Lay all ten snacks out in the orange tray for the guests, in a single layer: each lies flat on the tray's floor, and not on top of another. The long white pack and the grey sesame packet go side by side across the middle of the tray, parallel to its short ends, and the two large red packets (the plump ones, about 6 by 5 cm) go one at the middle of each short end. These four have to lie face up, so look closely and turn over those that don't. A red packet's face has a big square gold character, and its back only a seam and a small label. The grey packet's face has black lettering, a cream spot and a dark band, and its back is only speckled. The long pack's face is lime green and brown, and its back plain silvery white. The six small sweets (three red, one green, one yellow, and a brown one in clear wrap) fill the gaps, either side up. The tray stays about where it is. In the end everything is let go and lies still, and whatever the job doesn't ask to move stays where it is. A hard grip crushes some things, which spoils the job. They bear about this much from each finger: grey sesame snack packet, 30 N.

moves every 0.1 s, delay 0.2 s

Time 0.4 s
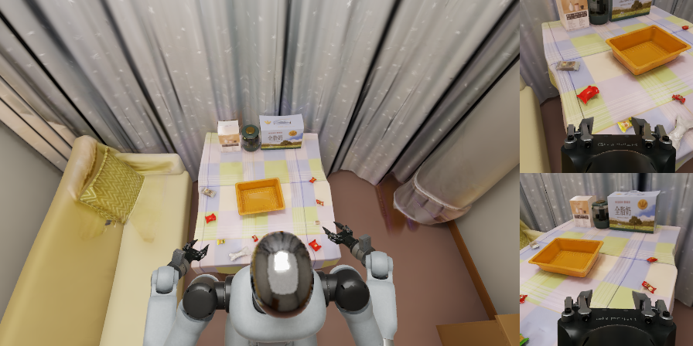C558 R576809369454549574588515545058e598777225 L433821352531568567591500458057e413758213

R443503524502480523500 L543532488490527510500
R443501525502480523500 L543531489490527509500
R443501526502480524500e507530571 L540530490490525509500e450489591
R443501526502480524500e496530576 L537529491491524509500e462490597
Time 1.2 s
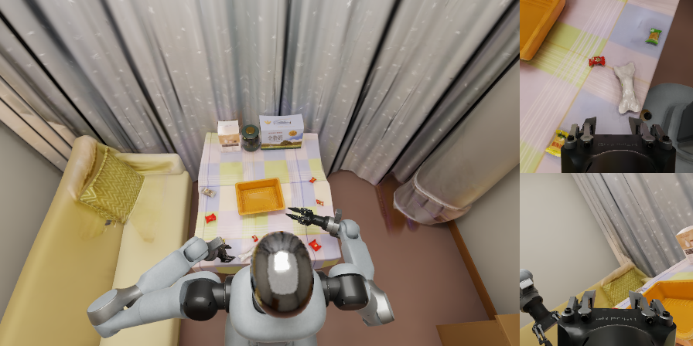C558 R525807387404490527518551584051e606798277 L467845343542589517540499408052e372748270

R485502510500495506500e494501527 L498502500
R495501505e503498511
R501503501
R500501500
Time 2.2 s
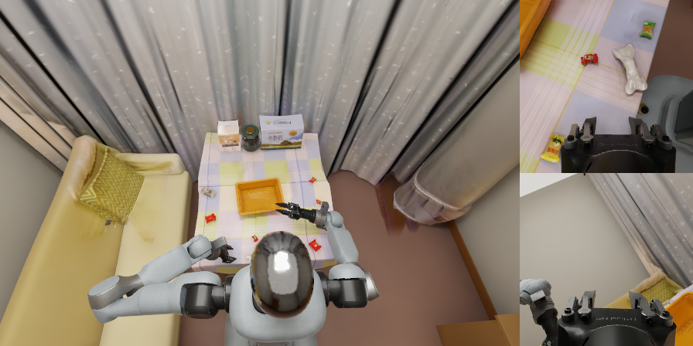C558 R517807391404478519506551586051e600802291 L467846343540590516540499408052e370744280

R497500494505502504500e505498496 L512499495497495507500e506463572
R495503491505503504500e505498495 L523498490494489512500e525463609
R496504490507504504500 L532498486492484517500e547473633
R496503492504503503500 L524499484491485521500e556479628
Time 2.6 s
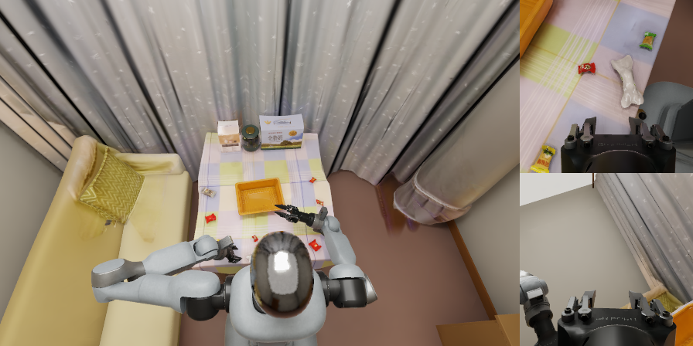C558 R515807388407471521507544589051e598803289 L475845343540590516545497411052e371738296

R497502497 L510501483492487524500e562482613
Re508497502 L496502487495493520500e547484576
Re508497502 L492501492498498513500e528489541
L498500498500501504500
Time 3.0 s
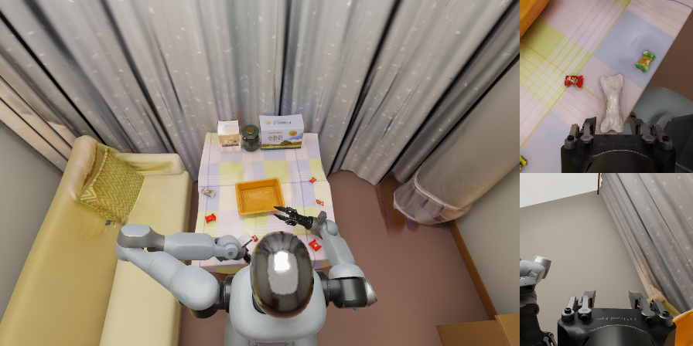C558 R514808386408467523509540591051e598803287 L487844340525596513560495420052e382736326

hold
hold
hold
hold
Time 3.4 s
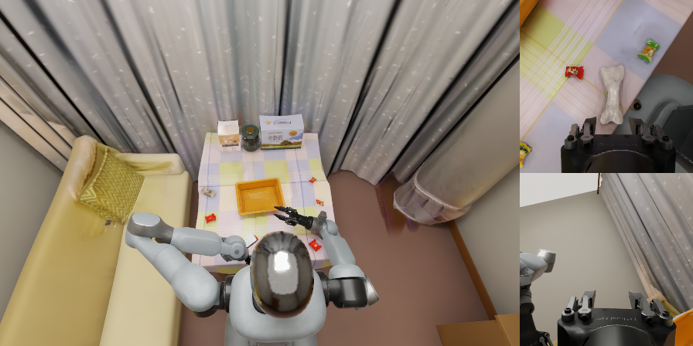C558 R514808386408467523509540591051e599802287 L486844339518598512561499420052e389734335

hold
hold
hold
hold
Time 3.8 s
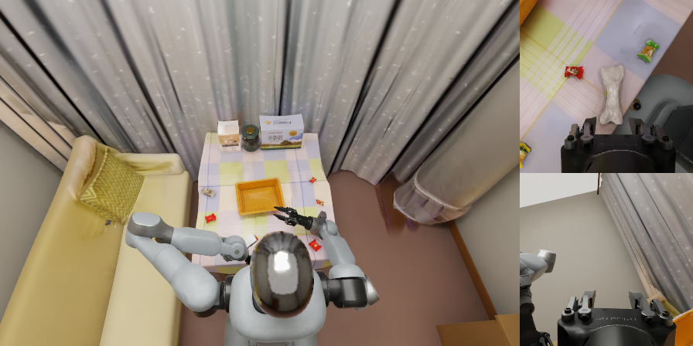C558 R514808386408467523508540591051e599802287 L486844339518598512561499420052e389734336

L505510504
L511520508
L512523510
L511521510e522498522
L508516507e521490522
L504511507
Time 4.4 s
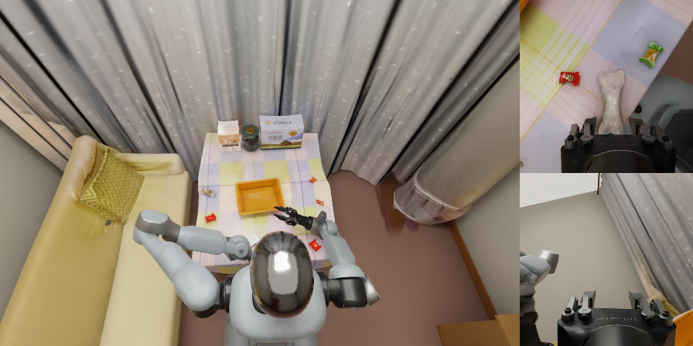C558 R514808386408467523509540591051e599802287 L491852341518598512561498420052e395737341

L501506503500499500460
L500502501500499499460e503496503
L500500499500500499469e502495503
L499500500500500500484
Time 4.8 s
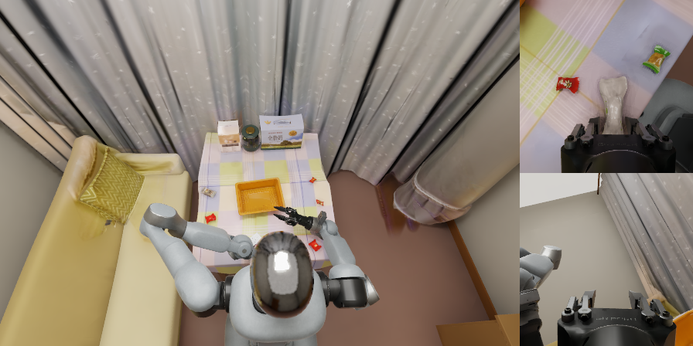C558 R514808386408467523509540591051e599802287 L492855343518598512561499421026e399736346

L500500499500500500484
L501500499500500500484
L501486500
L501472500
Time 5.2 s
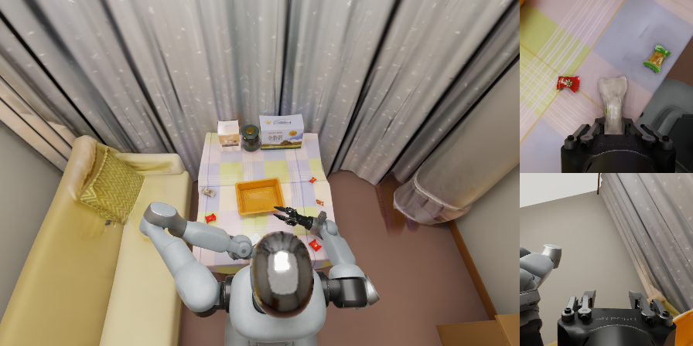C558 R514808386408467523509540591051e599802287 L492855343518598512561499421025e399734346

L501467502
L501470500e503468505
L501483500e506475507
L500494501
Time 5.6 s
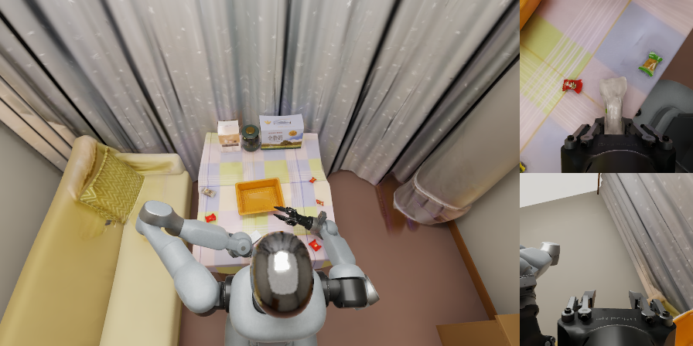C558 R514808386408467523509540591051e599802287 L492844343518598512562498421025e398728346

L499501498
hold
hold
hold
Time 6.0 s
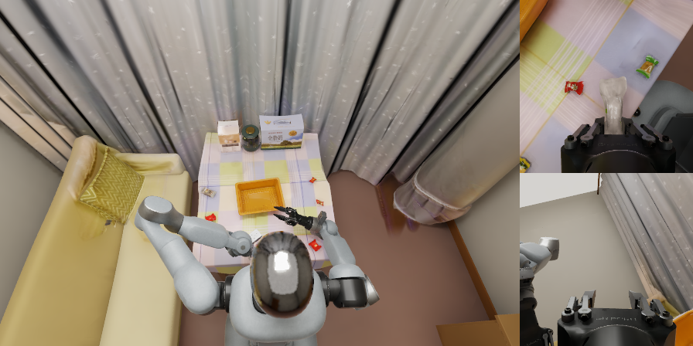C558 R514808386408467523509540591051e599802287 L492843343518598512561499421025e396723344

L501492510499503494490
L503484520499506487490
L500475537499507480490
Re510495504 L502469542498510475490e467472460
Re512494505 L500466551498511473490e477477468
R500502498 L499464555498512472490
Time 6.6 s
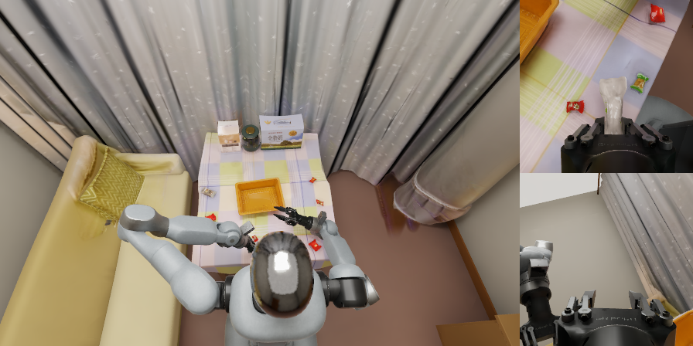C558 R514807386409467523509540591051e600802287 L495835350541591506549484415025e388719335

L497464557498512471490
L497465559498511472490
L496471556498509475490
Re511494506 L498473553499509476490e520532525
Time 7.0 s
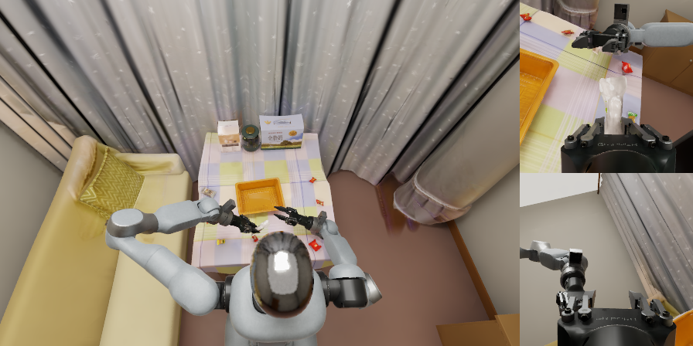C558 R514808386408467523509540591051e602801288 L498818367576565491520464409025e383716330

R489496503e508496508 L497481543500506482490e518532521
R477492506 L497486535500504487490
R469486506 L498493519500502493490
R467486507 L498500510
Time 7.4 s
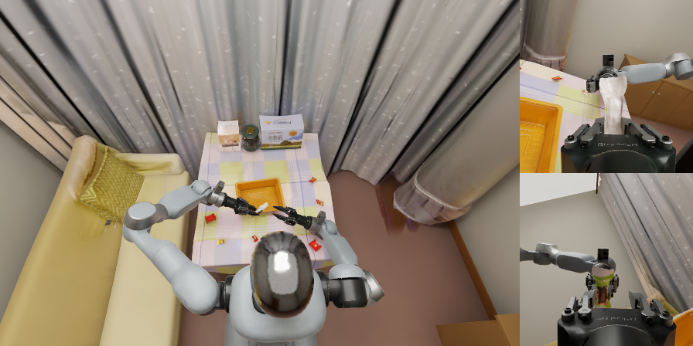C558 R510807387408468523509540591051e603800290 L498805384591535477493459409025e390725339

R472488506 L498501502
R476489505
R483493503
R487494502
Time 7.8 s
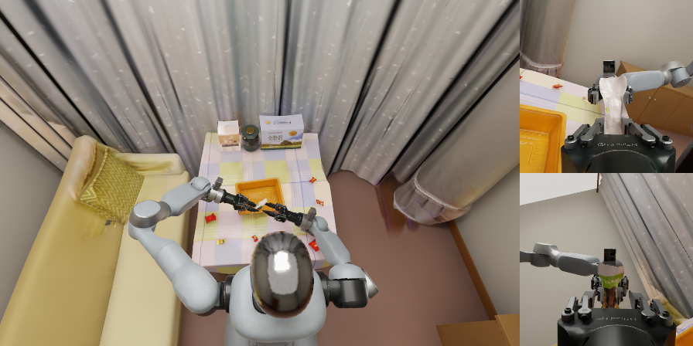C558 R500803389408468523509540591051e599802293 L498806387591534478493460409025e392728341

R494497501499499501460
R497498501499499501460
R500499501500500501469
R500500500500500500480
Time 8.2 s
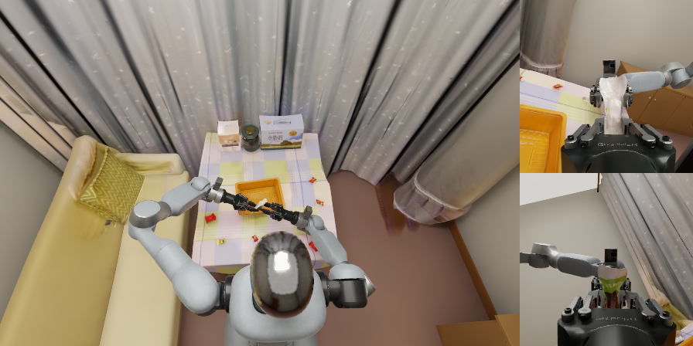C558 R496801390408467522508540591029e597803294 L497805387591534478492460409025e392728341

R500500500500500500480
R500500500500500500480
hold
hold
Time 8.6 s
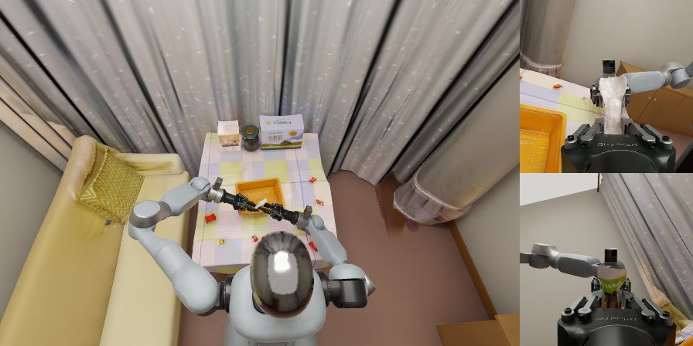C558 R496801390408467522508540591029e597803294 L497805387591534478493460409025e392728341

hold
hold
L500500500500500500522
L500500500500500500522
L500500500500500500518
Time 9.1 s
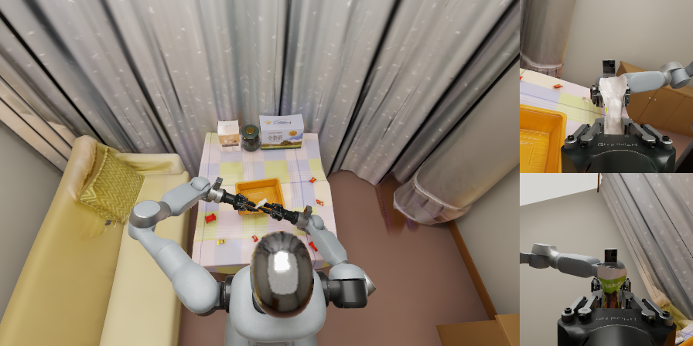C558 R496801390408467522508540591029e598802294 L497805387591534478493460409028e392728341

L500500499500500500505
hold
hold
hold
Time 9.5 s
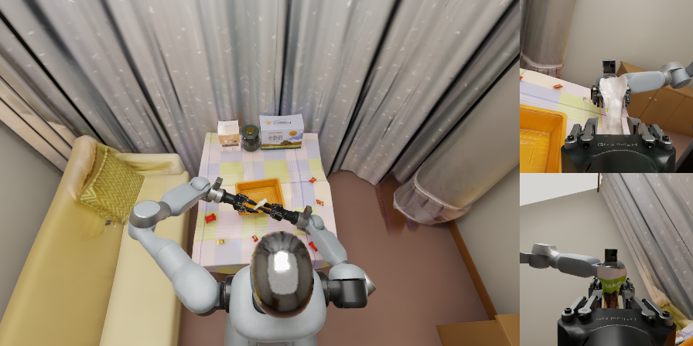C558 R496801390408467522508540591029e598802296 L497805387591534478493460409046e392727340

R510505500504497497490 L485496504500501501500
R520511500508495494490 L471492509501501502500
R517516509516491487490 L453501524505503509500
R507516514521486483490 L444511531509506514500
R502509521524485482490 L445520541513508519514e514495513
R501511520524485481490e504469564 L447529542514510523514e520496518
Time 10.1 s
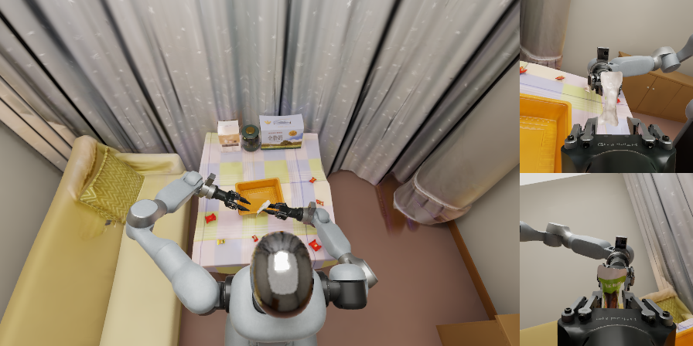C558 R501806391402479502498519598029e601797308 L481806392585545474490465407046e393725342

R499511518523484482490e502465561 L451529543515510522510
R501513517523484481490 L450530543515510523500
R500512518523485481490 L447531542514510523500
R498510518524484482490 L449529542515511523500
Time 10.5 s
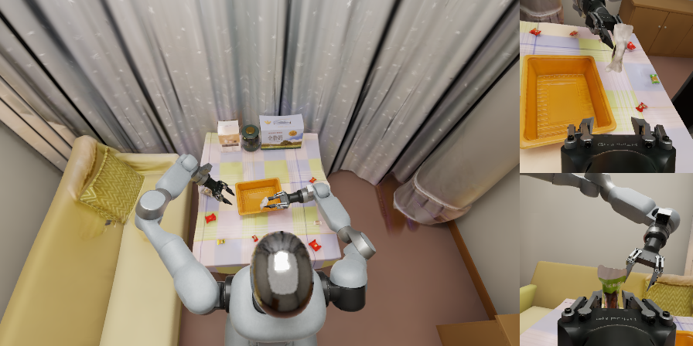C558 R502811397402505479479490597029e601786330 L462818406564572474485479403060e400722348

R499510517524484481490e495454544 L448530542515511523500
R500512517524484480490 L449529540514511523500
R499511516524484481490 L452529538514511523500
R497509515523483482490 L453529535513510522500
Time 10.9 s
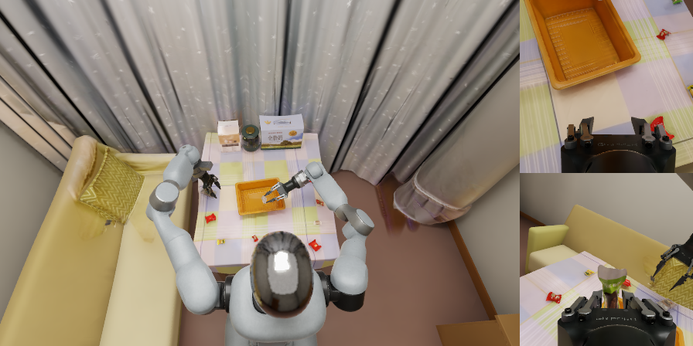C558 R503817405417545466449465579029e598769349 L437833424527595486472493404060e411721355

R497508515523483482490e490463524 L464522526510508516500
R496508515524483482490e493462522 L473517519507506512500
R500511515524483481490 L485508510503503506500e502508501
R498510513523483482490 L497503502e499506500
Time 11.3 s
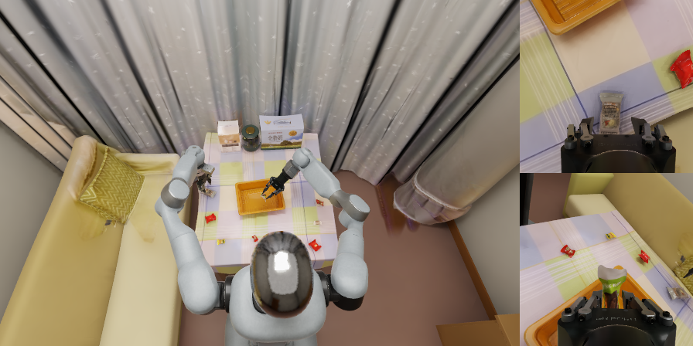C558 R503821413441575471423460550029e593757359 L421842436501600499461500408060e417723359

R496509513524483482490
R495508513524483482490e490471512
R494508512523483482490e489470512
R500510514524482481490
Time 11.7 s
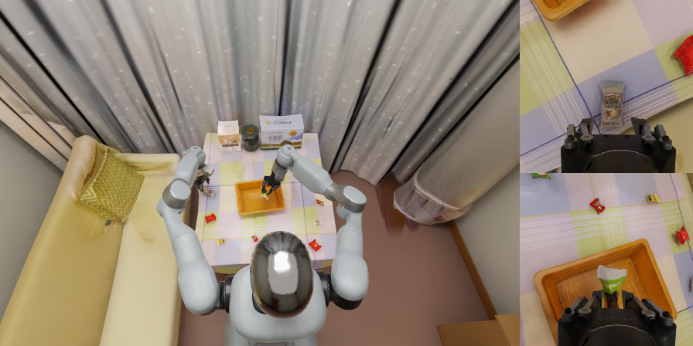C558 R504826419466593488408469522029e589749363 L420843437500600499460499408060e418724359

R497520511521483483490
R495530508519485484490
R495541502511491491490e484508502
R496549496503496497490e487514499
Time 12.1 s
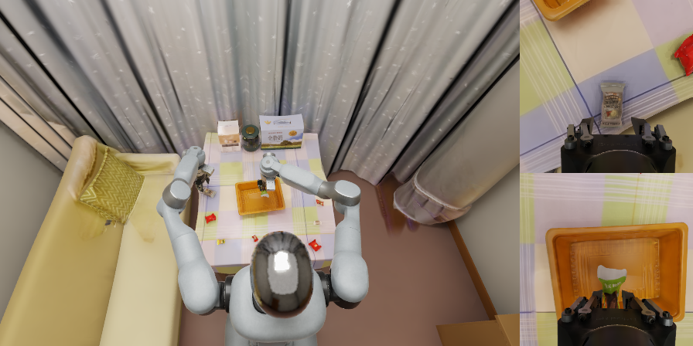C558 R504831427491598516401492492029e584743366 L420843437500600499460499408060e418724359

R504543500
R501537498
R498525499
R499519499
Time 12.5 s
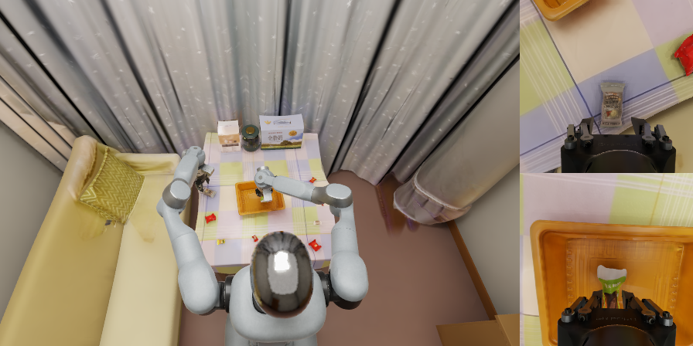C558 R503848427495597522401498485029e579747366 L420843437500600499460499408060e418724359

R499509500501500500514
R499504499501500500509
R498501499500500500507
R500501499
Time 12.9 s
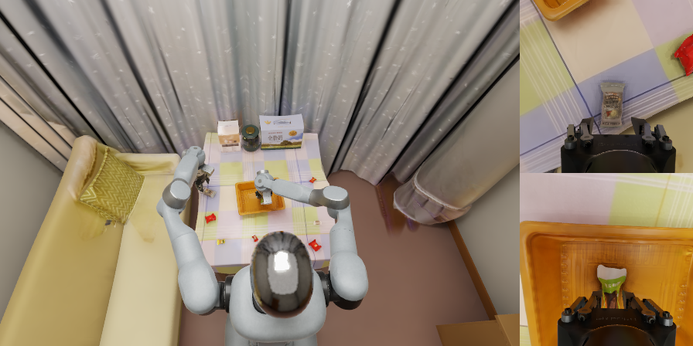C558 R503854427495597522401498486037e578750365 L420843437500600499460499408060e418724359

R499502499
R499501499
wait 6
R500483500 L502511499
R500466500 L504523498500501500500
R504445498500502501537 L506527497
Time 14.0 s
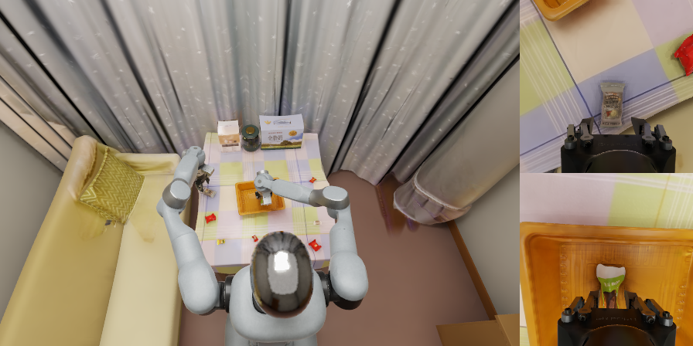C558 R503853425496598521401499486037e579748366 L420844437500600500461500408060e418726359

R511435492499505501537 L505524498500502501500
R528453475497513503526 L502516500
R542476459496520504508 L502512499
R553495448493523503500 L500505501501501500468
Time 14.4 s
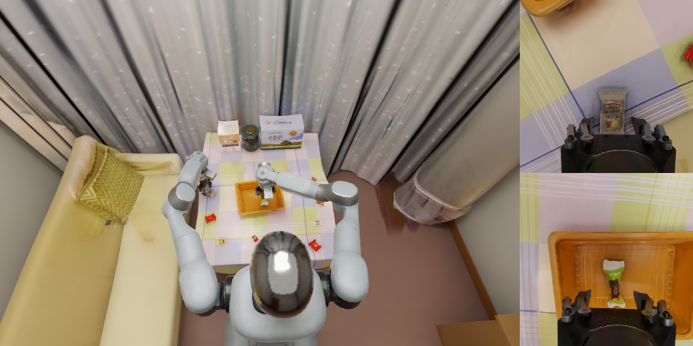C558 R508831421496598519400496496072e589742365 L422854435500600499459499409060e421731360

R550499446492522504500e556491474 L500502501501501500468
R551502447493522504500e555489470 L500500500500500500478
R554504449494523503500 L500500500500500500493
R552510447493523503500 L500500501500500501493
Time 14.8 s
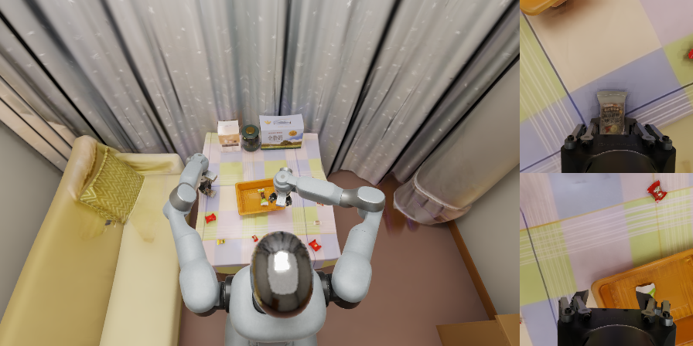C558 R527831403496599511404493527073e608740357 L422856435500600500458500409036e421732360

R550515446492522503500 L501500501500500500493
R550517447492522504500 L501486500
R551517448493523504500 L500473500
R550517449493523503500e538491442 L500467502
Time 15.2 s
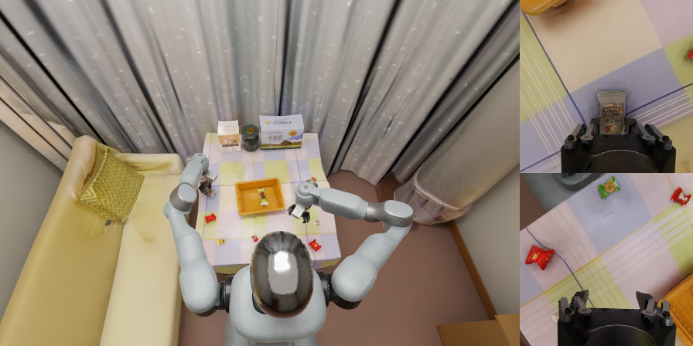C558 R549835382494600503419493558073e629739340 L422855435500600499458499409036e421731360

R547517449493522503500e532489442 L501472500
R538514460494517502500 L501485498e491493496
R530510469495513501500 L500495499e494500497
R515504485498506501500 L502501498
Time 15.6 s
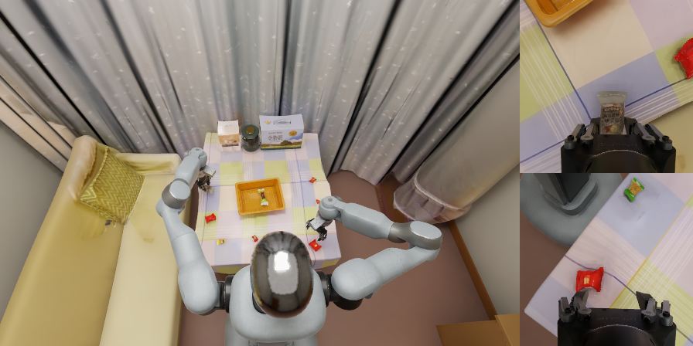C558 R570843361488599495443497582073e644736318 L422843436499600500458500409036e417724358

R506502493
hold
hold
hold
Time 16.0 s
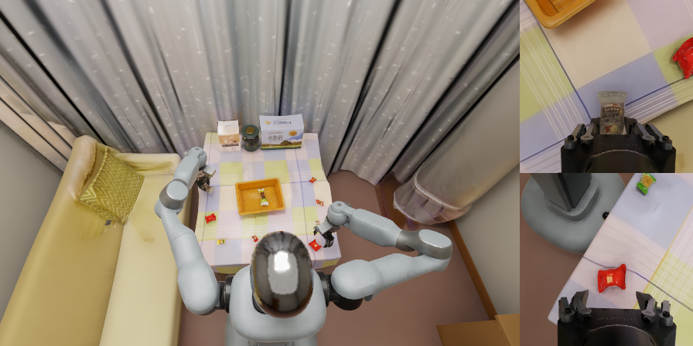C558 R574844358487599494448498585073e646735311 L422843436500600500458500409036e416723358

hold
R497511497 L514494498500506500490
R493522495 L528487496500512500490
R491525493499501499500 L548478493500519500490
R492523495 L558474490500523500490
R494518497 L567477488500526500490
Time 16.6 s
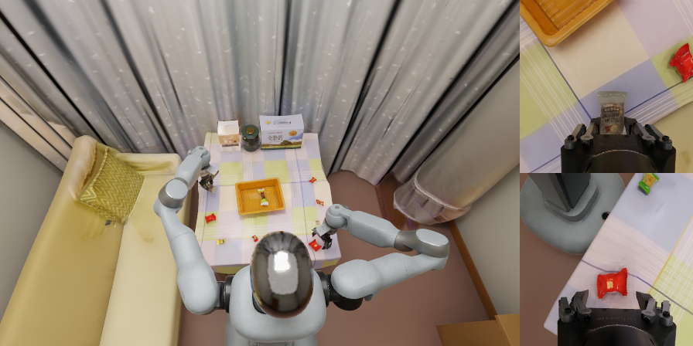C558 R571851356487599494448498586073e645737313 L431838434499600500446499416036e417719358

R497513497 L567481487500527500490e512490504
R499506499500500500460 L569490486499528500490e515499506
R500502500500500500460 L571496486499527499490
R500501501500500500467 L571501486499527499490
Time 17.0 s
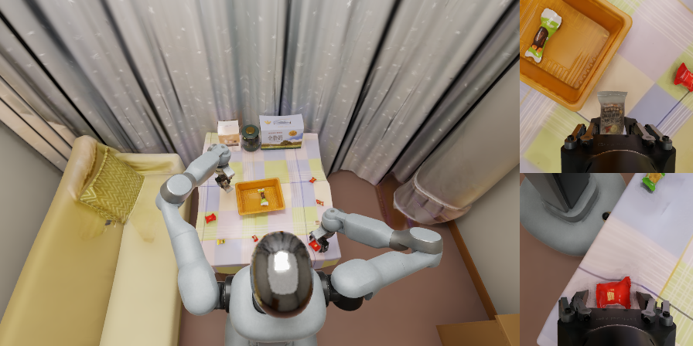C558 R570856355487599494449499586068e644740315 L453831431498600500421499438036e421712360

R500501501500500500484 L568501487500528500490
R500501501500500500484 L555515490500522500490e526520508
R500500501500500500485 L545530491500517500490e522532507
R500487501 L522541494499508500490
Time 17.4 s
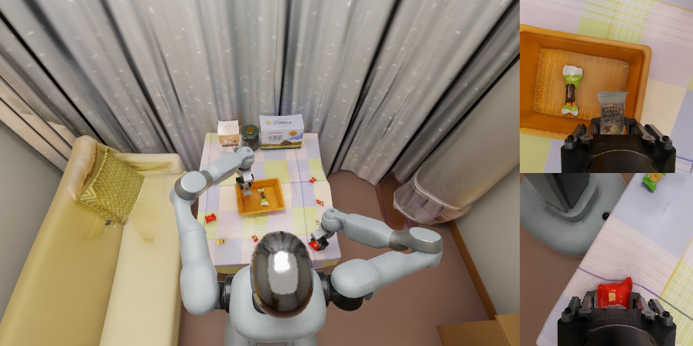C558 R570856355487599494449499586046e644739315 L484832427499600501403499477036e434715364

R500473501 L510540498499503499490
R499467503 L498535502
R499469503e505494489 L497530501e503527499
R499482502e503499492 L500520502e501522498
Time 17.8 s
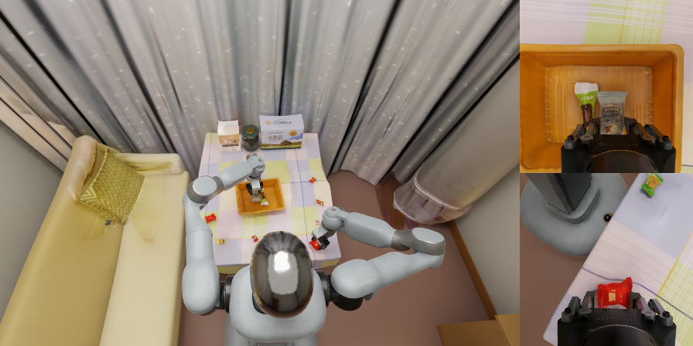C558 R570848354488599493448499586046e645738314 L489848425500600500401500484036e440727365

R499493502 L501514500
L500506502501500500514
L501502501501500500509
L501500500500500500506
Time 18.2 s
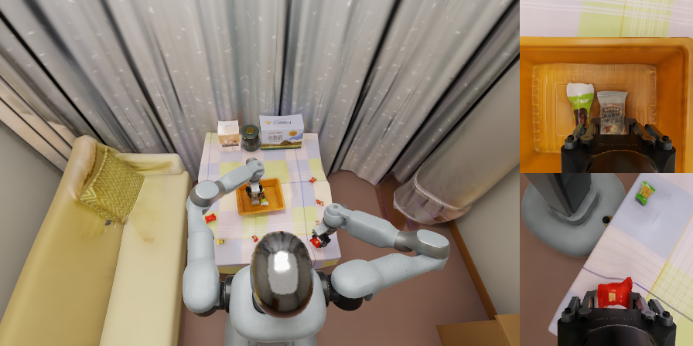C558 R569844355487599494448499586046e646737312 L489854426499600500401499484038e440733365

hold
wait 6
R491496513500502500490 L500483500
R481492525500504500490 L500465500
R467486544501506501490 L493444499501499500530
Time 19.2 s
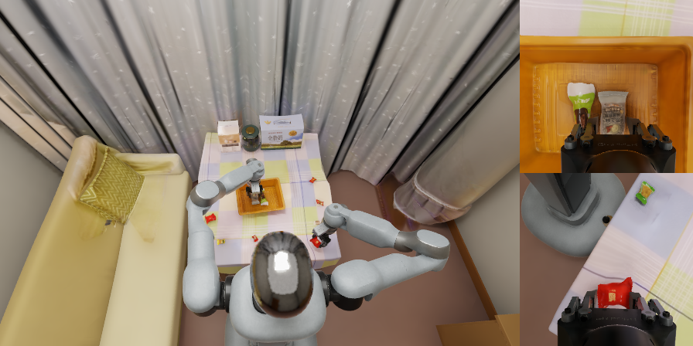C558 R569843356488599493450500586046e644738315 L489853425499600499401499484045e439730365

R461483553501508500490 L486436494501499500530
R458480560501509500490 L463457484500497499520e445481484
R457480559501509501490 L445481473500495499505e433495476
R457482560501509501490 L433499465499493500500
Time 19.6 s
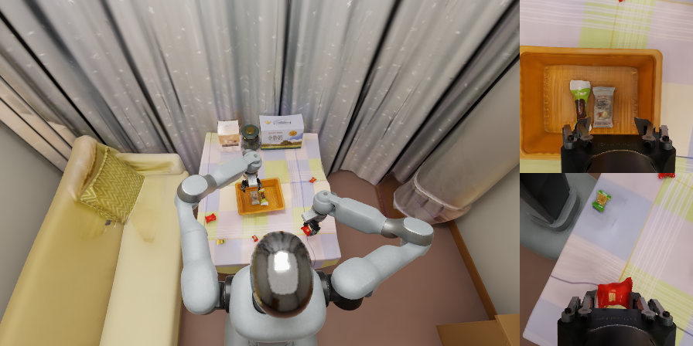C558 R554837374487599495460500591046e635742330 L482830423499600501402499482074e426720361

R457484559500509500490 L438499466499495500500
R457490560500509500490 L439508467500495499500
R456494561501510500490 L437515469500494499500e448512460
R457498560500510500490 L441524468499494500500e457517461
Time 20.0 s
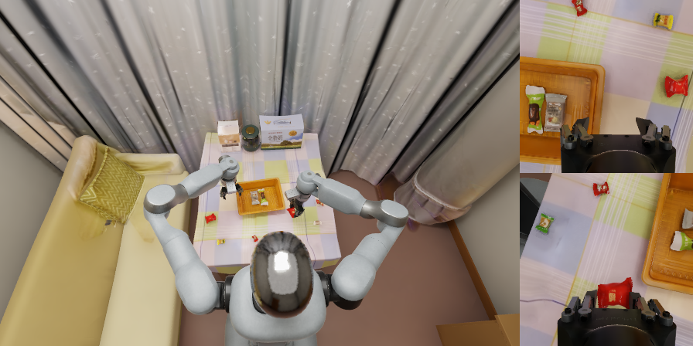C558 R537831397486599497471499596046e618744348 L453831411499600501404499472074e402720348

R456499560500510500490e441493536 L446528471499494500500
R463513553500509500490e444497528 L459524478500496499500
R472525546501507499490 L467518484500497500500
R486540524500504500490 L486508491
